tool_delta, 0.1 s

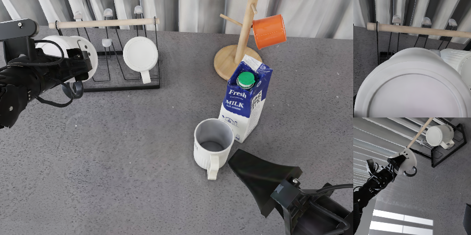R 96 365 150, -60 29 75, 49 87 6, 99. L -215 462 417, 13 55 82, 98 -22 -1, 88. Camera 683, 0 85 53, 100 0 0

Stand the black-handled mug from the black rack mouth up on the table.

R482463512509471528501 L479541444476479461459
